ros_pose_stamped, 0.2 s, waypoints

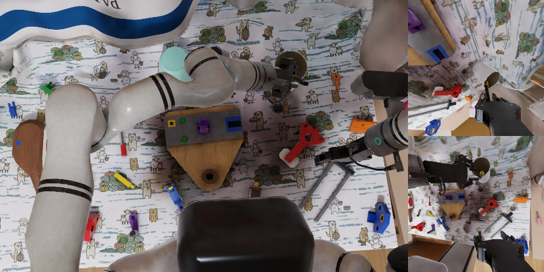R 197 -252 194, -10 24 -96, 0 -97 -25, 64. L 392 -195 161, 20 -64 -74, 85 -27 46, 23. Camera 109 28 964, 20 -1 -98, -7 -100 0
right_pose: {position: {x: 0.1969, y: -0.2518, z: 0.1938}, orientation: {x: -0.991, y: -0.005, z: 0.049, w: 0.124}}
right_gripper: {position: 0.0642}
left_pose: {position: {x: 0.3916, y: -0.1951, z: 0.1614}, orientation: {x: 0.791, y: 0.497, z: -0.089, w: 0.346}}
left_gripper: {position: 0.0229}

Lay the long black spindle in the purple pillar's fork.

right_pose: {position: {x: 0.1970, y: -0.2517, z: 0.1938}, orientation: {x: -0.991, y: -0.006, z: 0.049, w: 0.124}}
left_pose: {position: {x: 0.3913, y: -0.2024, z: 0.1545}, orientation: {x: 0.790, y: 0.497, z: -0.092, w: 0.346}}
left_gripper: {position: 0.0225}
